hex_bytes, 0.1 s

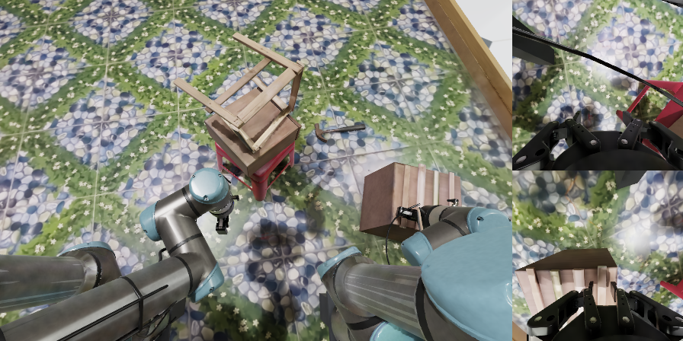R 488 785 138, 7 96 25, -96 0 29, 39. L -109 773 146, 0 100 0, 2 0 100, 88. Camera 1056, -1 93 36, 100 1 0

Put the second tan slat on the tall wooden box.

8037FD804800800800879800800800800800800016
